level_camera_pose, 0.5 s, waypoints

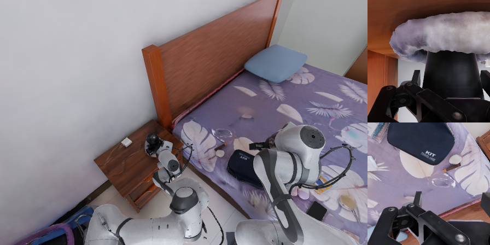R 347 714 459, -2 88 47, -100 -2 0, 89. L -238 1069 737, -47 45 76, -85 0 -52, 89. Camera 1115, -2 75 66, 100 2 0
R587679365498588547400498500089 L440767434453545576415500448089

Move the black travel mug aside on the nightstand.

L441767434453545576415500448089
